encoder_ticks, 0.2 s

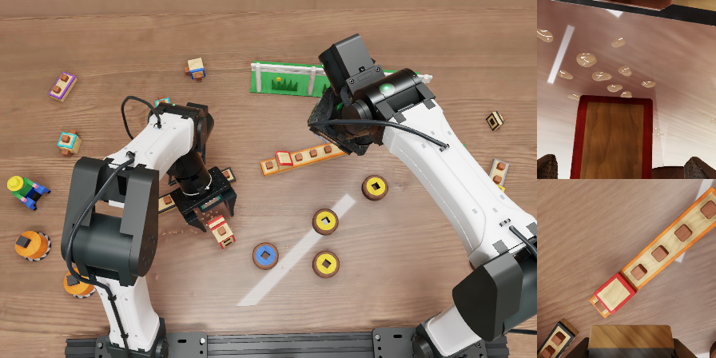R joints 25 100 91 -63 -4 56, 361 -73 187, 30 18 -94, -46 -83 -31, 31. L joints -13 116 73 -71 19 -41, 245 136 36, -43 -26 -86, 53 -85 -1, 57. Camera 20 38 903, 33 -1 -94, -2 -100 0
2335,3186,3088,1331,2002,2689,31,1897,3363,2876,1245,2264,1585,57

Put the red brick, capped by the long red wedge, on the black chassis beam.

2370,3194,3097,1312,1983,2760,0,1917,3354,2948,1180,2255,1604,58
